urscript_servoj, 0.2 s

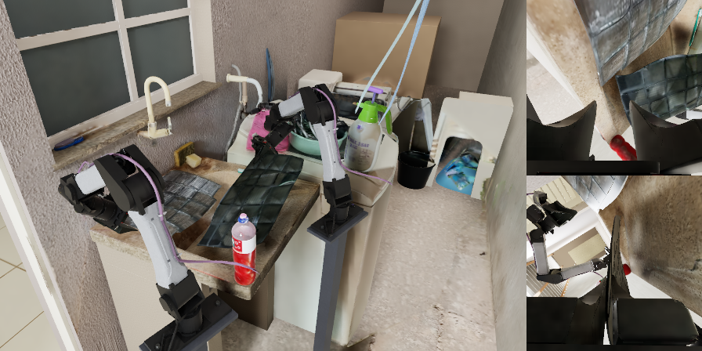R joints -14 115 82 -65 -59 10, 342 -244 129, 15 84 -52, -39 -43 -81, 3. L joints 8 109 77 -46 43 -8, 366 240 95, 25 -65 -71, 10 -72 69, 43. Camera -551 606 795, 61 -61 -51, -71 -71 0
servoj([-0.2437, 2.0035, 1.4345, -1.1262, -1.0223, 0.1746]) # right
rq_move(246) # right
servoj([0.1353, 1.9041, 1.3471, -0.8042, 0.7498, -0.1482]) # left
rq_move(128) # left

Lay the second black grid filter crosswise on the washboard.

servoj([-0.2136, 2.0588, 1.4417, -1.0946, -1.0769, 0.1486]) # right
rq_move(255) # right
rq_move(127) # left
